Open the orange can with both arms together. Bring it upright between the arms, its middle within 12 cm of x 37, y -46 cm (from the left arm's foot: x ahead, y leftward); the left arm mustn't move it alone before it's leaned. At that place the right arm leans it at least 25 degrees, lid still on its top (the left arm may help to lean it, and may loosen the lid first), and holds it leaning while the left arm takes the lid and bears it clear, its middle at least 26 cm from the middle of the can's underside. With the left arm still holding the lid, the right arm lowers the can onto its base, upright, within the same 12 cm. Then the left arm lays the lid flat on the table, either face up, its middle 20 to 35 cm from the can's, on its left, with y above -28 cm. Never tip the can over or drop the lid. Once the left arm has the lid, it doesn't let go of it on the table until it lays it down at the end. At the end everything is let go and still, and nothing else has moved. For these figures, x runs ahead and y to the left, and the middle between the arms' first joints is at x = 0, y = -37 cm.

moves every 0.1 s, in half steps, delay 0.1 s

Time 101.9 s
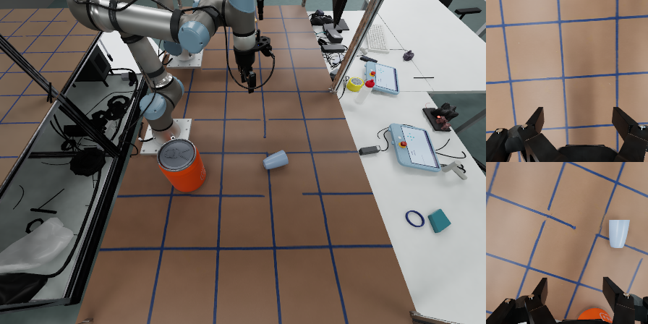C559 R509645424509599496539493408071 L534642571513599499495500400089

R360532337487422492487
R360532337487422494489
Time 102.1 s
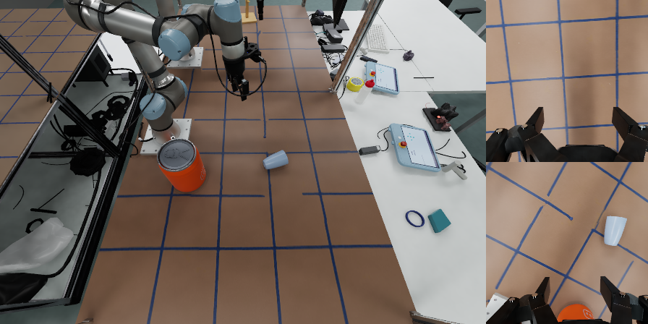C559 R501646414512599495554489416066 L534642571513599499495500400089

R360532337487422494487
R360532337487422494489
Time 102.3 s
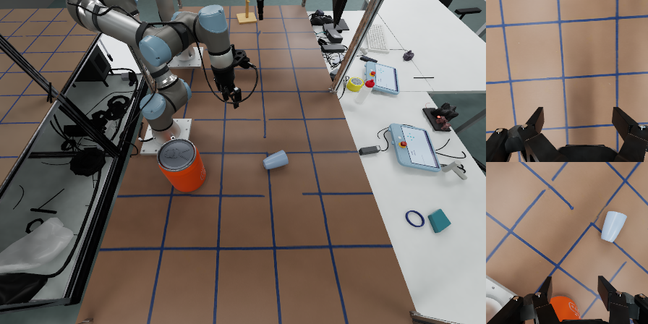C559 R495648407514599495563487424062 L534642571513599499495500400089

R358532338487422494487
R358532338489422491489
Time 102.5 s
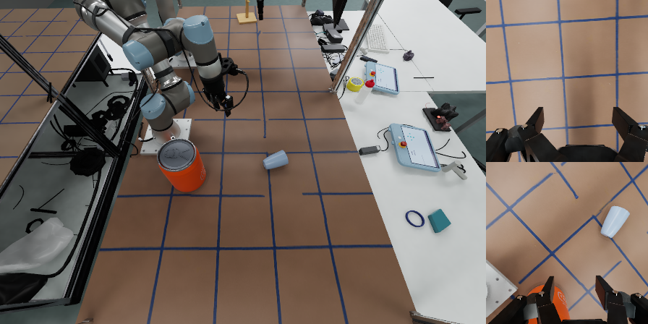C559 R484650394516599495577484439055 L534642571513599499495500400089

R358532338489422491488
R358532338489422491490
